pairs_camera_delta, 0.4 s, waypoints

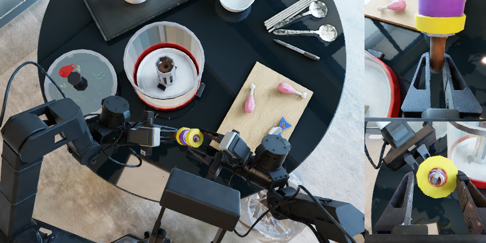R 37 43 791, -84 -43 32, 53 -79 30, 45. L -22 34 867, 92 3 40, -6 100 5, 15. Camera 960, 0 -16 -99

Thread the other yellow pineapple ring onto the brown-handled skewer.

R: position x=-6 y=-1 z=+8 rotation rx=-0.4 ry=+0.5 rz=+0.3 grip=-5 | L: position x=+0 y=-2 z=-3 rotation rx=+0.7 ry=+0.4 rz=-0.1 grip=-15
